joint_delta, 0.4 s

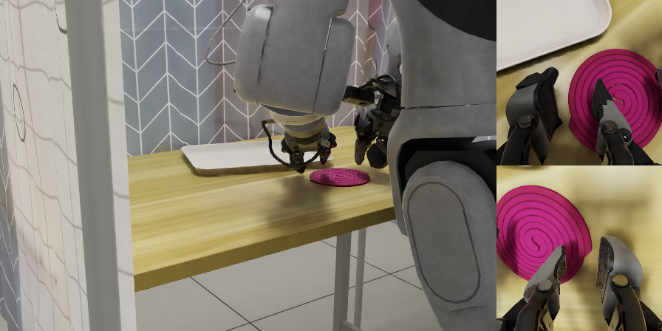R joints -113 -94 67 -122 -93 30 68, 246 -76 28, 36 15 -92, -20 -95 -23, 29. L joints 98 -66 -54 -110 72 -3 -32, 294 20 35, 51 -57 -65, -64 -75 16, 28. Camera -545 736 313, 80 -54 -26, -56 -83 0

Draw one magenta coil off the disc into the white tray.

R502495501523509500477499 L497494506523504497517499
